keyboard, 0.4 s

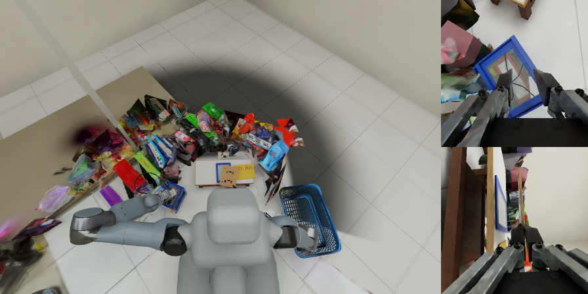R 86 1472 463, -55 0 83, 0 -100 0, 4. L -325 1412 384, 21 90 39, 54 23 -81, 30. Camera 1647, 0 88 47, 100 1 0

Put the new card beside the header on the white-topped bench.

R> d55 f7 w10 e5 x4 L> a16 f10 s36 k2 q9 l4
